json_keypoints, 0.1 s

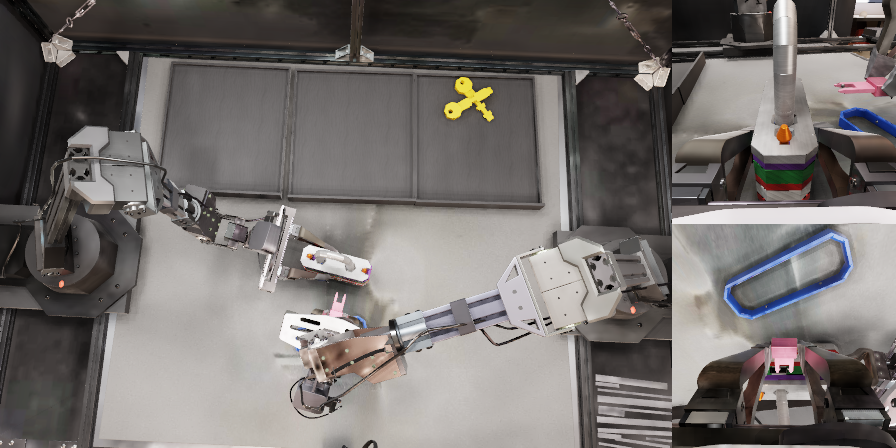R -89 13 78, 32 -5 -95, 20 98 1, 21. L 8 30 42, -21 -96 -20, -98 21 1, 38. Camera -164 10 1061, 23 1 -97, 5 -100 0
{"right": {"points": [-127.3, 19.0, 191.8, -93.1, -7.5, 78.0, -84.9, 32.7, 78.5]}, "left": {"points": [33.9, 144.4, 65.7, -19.8, 35.7, 42.5, 36.6, 23.3, 42.0]}}

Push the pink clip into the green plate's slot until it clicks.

{"right": {"points": [-119.2, 17.2, 177.2, -82.1, -1.8, 64.2, -77.7, 17.7, 64.2]}, "left": {"points": [33.9, 145.9, 64.5, -1.2, 33.4, 39.5, 18.4, 29.1, 39.4]}}
